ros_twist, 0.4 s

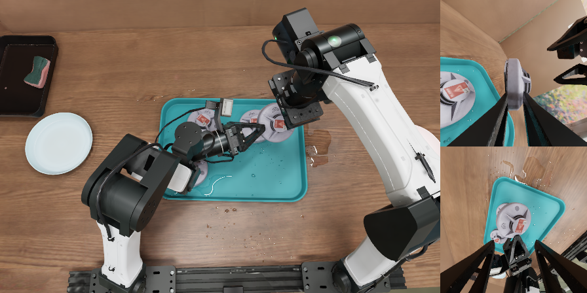R 349 -108 216, 11 8 -99, -94 -30 -13, 62. L 342 -60 132, 31 -95 -1, -49 -17 85, 23. Camera 63 35 809, 33 0 -94, -3 -100 -1

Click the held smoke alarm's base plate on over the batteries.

right_twist: {linear: {x: -0.001, y: 0.001, z: 0.000}, angular: {x: 0.01, y: 0.00, z: 0.00}}
right_gripper: {position: 0.062}
left_twist: {linear: {x: 0.001, y: 0.000, z: -0.001}, angular: {x: -0.16, y: 0.54, z: 0.01}}
left_gripper: {position: 0.000}
